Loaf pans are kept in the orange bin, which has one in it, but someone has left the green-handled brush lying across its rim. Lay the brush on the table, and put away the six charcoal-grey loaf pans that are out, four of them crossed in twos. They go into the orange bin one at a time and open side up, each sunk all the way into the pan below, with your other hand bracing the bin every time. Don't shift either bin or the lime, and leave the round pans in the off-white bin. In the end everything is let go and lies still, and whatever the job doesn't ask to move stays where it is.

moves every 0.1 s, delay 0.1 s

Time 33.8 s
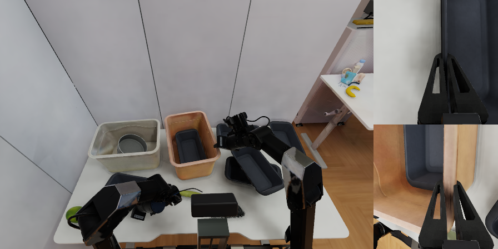C547 R530665364448576538585550516012 L438686310437573527521482596008

L465445488507506491493
L467444489508506491493
L471441491509508491493
L474440493509509492493
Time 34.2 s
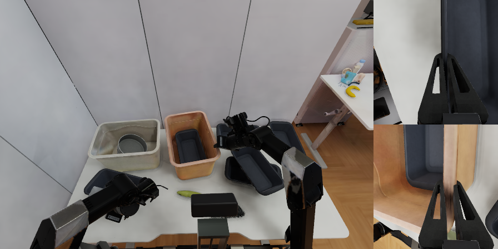C547 R530665364448576538585550516012 L427667306447578534532481593008

L485441503510512492493
L495443511510514493493
L510452522510514496493
L520460529509515498493
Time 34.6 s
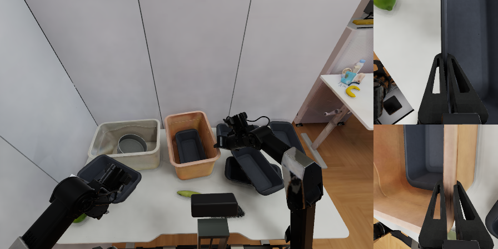C547 R530665364448576538585550516012 L426645310464577552552470580008

L527475531505514501493
L529484530505511501493
L530489528503511503493
L519492519503506502493
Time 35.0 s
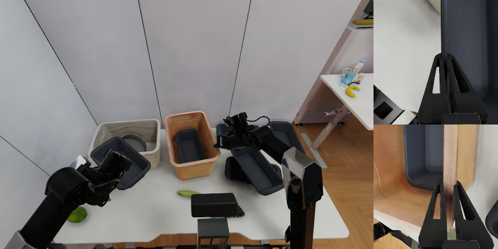C547 R530665364448576538585550516012 L436640320473575560565468569008

L519494519503506502493
L524494522503508502493
L529492526504509502493
L520495518502505502493
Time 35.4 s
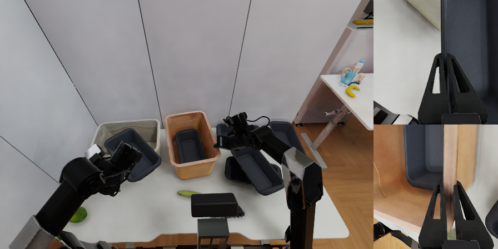C547 R530665364448576538585550516012 L443638327477573565573468561008

L521497518502505502493
L525497522503507502493
L530497527504509502493
L520498518502505502493
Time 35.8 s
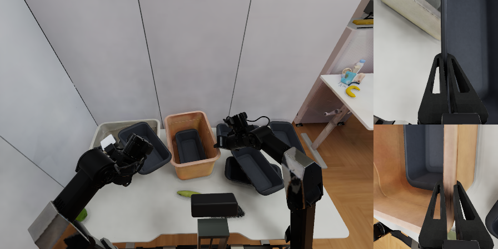C547 R530665364448576538585550516012 L452638335482571568580470552008

L520499518502504502493
L525499522503506502493
L530499526504508502493
L520500518502505502493
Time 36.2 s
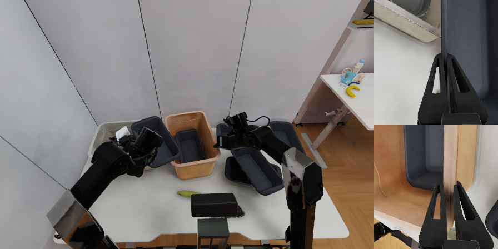C547 R530665364448576538585550516012 L461638344487570570586473543008

L520502518502504502493
L524502522503506503493
L529503527503507503493
L520502518502504502493
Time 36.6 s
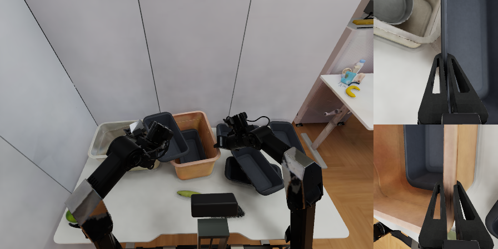C547 R530665364448576538585550516012 L469640352490568572591476535008

L520506519502503503493
L521507521502504504493
L522507522503504503493
L519507519502504503493
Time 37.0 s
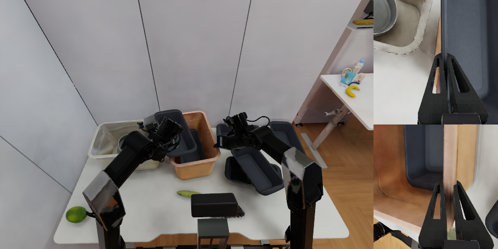C547 R530665364448576538585550516012 L476643359492567574594481528008

L515508515501503502493
L511505512502501501493
L508504509502500502493
L506502507502500502493
